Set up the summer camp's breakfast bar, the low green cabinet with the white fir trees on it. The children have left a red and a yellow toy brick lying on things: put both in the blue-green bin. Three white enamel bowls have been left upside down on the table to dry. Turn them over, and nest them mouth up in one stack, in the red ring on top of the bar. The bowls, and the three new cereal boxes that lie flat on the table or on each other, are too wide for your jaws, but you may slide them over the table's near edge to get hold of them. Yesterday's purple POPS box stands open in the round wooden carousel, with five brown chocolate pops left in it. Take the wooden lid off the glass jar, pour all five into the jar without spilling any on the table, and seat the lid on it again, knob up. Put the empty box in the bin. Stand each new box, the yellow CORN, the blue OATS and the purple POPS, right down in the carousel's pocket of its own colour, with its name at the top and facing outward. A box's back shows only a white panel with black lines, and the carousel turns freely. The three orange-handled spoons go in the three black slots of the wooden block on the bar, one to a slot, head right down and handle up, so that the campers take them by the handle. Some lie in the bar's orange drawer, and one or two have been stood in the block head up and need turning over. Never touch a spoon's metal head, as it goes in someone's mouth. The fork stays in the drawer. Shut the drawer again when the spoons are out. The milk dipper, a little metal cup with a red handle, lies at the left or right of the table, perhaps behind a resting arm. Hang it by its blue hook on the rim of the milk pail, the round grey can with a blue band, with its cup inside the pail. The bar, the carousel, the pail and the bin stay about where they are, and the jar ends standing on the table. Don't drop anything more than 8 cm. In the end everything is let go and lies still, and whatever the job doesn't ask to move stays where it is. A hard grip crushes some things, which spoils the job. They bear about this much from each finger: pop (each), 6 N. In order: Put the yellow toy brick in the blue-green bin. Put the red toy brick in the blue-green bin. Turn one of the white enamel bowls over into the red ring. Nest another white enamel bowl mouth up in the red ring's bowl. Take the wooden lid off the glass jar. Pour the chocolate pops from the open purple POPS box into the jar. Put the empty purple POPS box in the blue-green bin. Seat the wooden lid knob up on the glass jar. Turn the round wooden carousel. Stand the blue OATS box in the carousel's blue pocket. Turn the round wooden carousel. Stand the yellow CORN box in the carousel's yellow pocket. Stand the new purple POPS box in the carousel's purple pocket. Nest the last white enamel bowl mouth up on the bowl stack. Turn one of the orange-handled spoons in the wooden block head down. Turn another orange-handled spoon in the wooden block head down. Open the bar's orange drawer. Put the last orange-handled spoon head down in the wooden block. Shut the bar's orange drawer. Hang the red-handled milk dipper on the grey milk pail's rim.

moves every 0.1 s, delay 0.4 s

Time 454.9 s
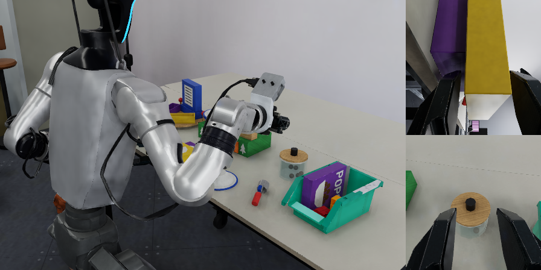C524 R544589475558537572577502437030e497593413 L473622506599499515499400501036e399600474

hold
hold
L501499500501500500464
L501499500501500500464
L500501500500500501477
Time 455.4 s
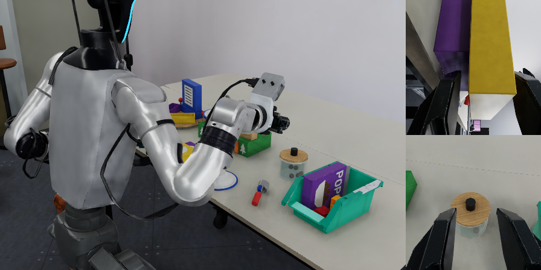C524 R544589475558537572577502437030e497593413 L473622506599500515500400500036e400601474

L500501500500500500476
L500501500500500500476
hold
hold
hold
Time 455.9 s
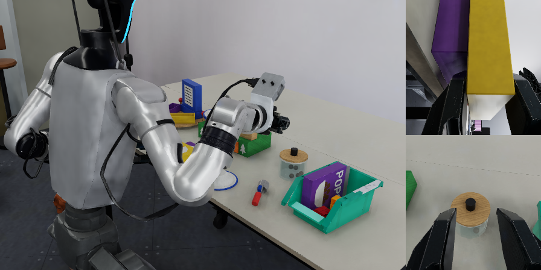C524 R544589475558537572577502437030e497593413 L474622506599499515499400499024e400600474

hold
L500489501
L500478502501500501490
L501472506506501501490
L502471509510501499490
L502478513513501501490
L502482514515501501490
L503481523524503503490
